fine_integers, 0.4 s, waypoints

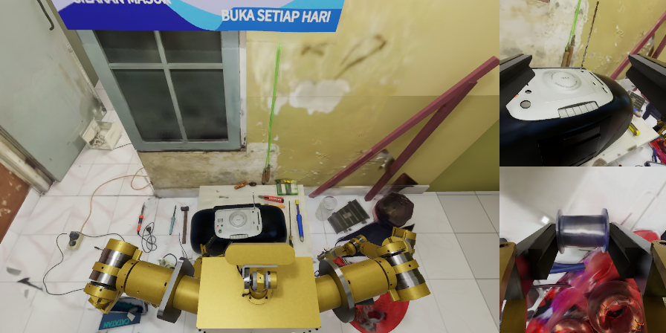R 297 -450 74, 17 11 -98, 56 -83 1, 44. L 268 143 497, 86 -50 -13, -45 -85 28, 87. Camera -183 32 1787, 56 -1 -83, -1 -100 1
29686,-44958,7427,-29369,-8967,-3075,4417,26844,14327,49725,20234,-2510,16391,8693

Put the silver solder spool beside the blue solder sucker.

30415,-42438,20595,-29127,-9043,-2975,0,26852,14320,49726,20211,-2507,16417,8847
